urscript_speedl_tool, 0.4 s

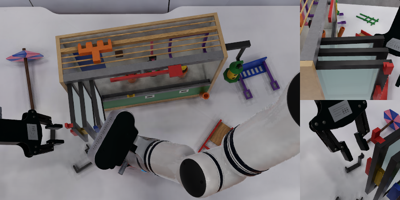R -100 719 128, -56 78 26, 43 0 90, 54. L -199 689 140, 66 74 11, 16 0 -99, 26. Camera 868, 0 96 30, 100 0 0

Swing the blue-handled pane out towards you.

speedl(in_tool([0.006, -0.004, 0.007, 0.00, 0.00, 0.00]), a=5) # right
rq_move(1) # right
speedl(in_tool([0.000, 0.000, 0.000, 0.00, 0.00, 0.00]), a=5) # left
rq_move(135) # left
